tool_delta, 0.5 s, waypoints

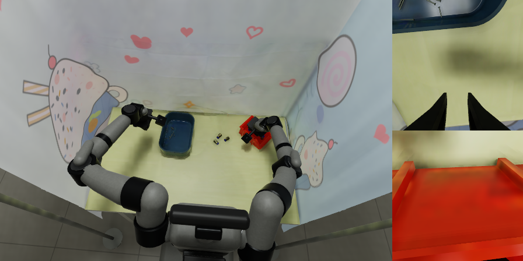R 349 1156 651, 7 97 23, -70 -12 70, 17. L -226 1029 599, 0 100 1, -21 1 -98, 22. Camera 1182, 2 87 49, 100 -2 0

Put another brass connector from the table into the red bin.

R500501500500500500515 L500500500500500500499
